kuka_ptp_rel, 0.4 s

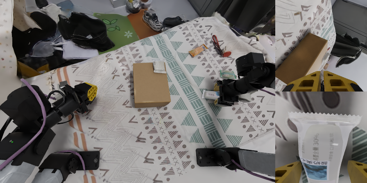R joints -8 96 56 -51 -1 94, 270 -345 24, 0 1 -100, -98 20 0, 57. L joints -3 51 24 -4 32 -93, 276 207 151, 69 -56 -45, 55 1 84, 3. Camera 138 48 551, 29 -1 -96, -2 -100 1

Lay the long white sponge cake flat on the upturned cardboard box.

R: PTP_REL {A1 0.03, A2 -0.06, A3 0.01, A4 -0.05, A5 -0.03, A6 -0.03}
R: GRIP(47.8)
L: GRIP(3.6)
